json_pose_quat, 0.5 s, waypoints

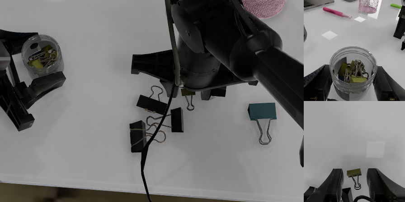R 330 -77 14, -2 -1 -100, -4 -100 1, 30. L 353 126 28, 50 -76 -41, -83 -56 2, 49. Camera 10 1 853, 34 -3 -94, 5 -100 5
{"right": {"position": [0.330, -0.077, 0.014], "rotation": [0.005, 1.000, -0.020, -0.009], "gripper": 0.030}, "left": {"position": [0.353, 0.126, 0.028], "rotation": [0.263, 0.743, -0.389, 0.477], "gripper": 0.049}}

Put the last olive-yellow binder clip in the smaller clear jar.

{"right": {"position": [0.333, -0.077, 0.012], "rotation": [0.003, 1.000, -0.023, -0.006], "gripper": 0.019}, "left": {"position": [0.352, 0.126, 0.028], "rotation": [0.265, 0.740, -0.389, 0.480], "gripper": 0.044}}
